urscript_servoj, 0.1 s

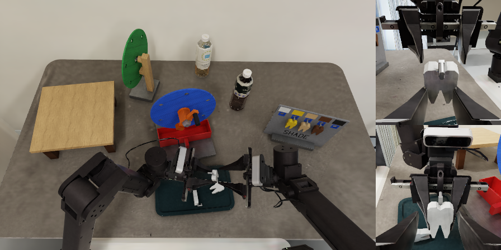R joints 10 70 32 -6 -65 -44, 236 -107 163, 13 94 -30, 99 -14 0, 42. L joints -38 119 45 73 61 2, 241 -84 129, -16 -99 -1, -99 16 1, 25. Camera 1 3 873, 50 -1 -87, 0 -100 1
servoj([0.1680, 1.2294, 0.5608, -0.1047, -1.1379, -0.7697]) # right
rq_move(140) # right
servoj([-0.6713, 2.0806, 0.7889, 1.2752, 1.0599, 0.0425]) # left
rq_move(185) # left

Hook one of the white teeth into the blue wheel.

servoj([0.2015, 1.2444, 0.5408, -0.0208, -1.1044, -0.7130]) # right
rq_move(139) # right
rq_move(221) # left
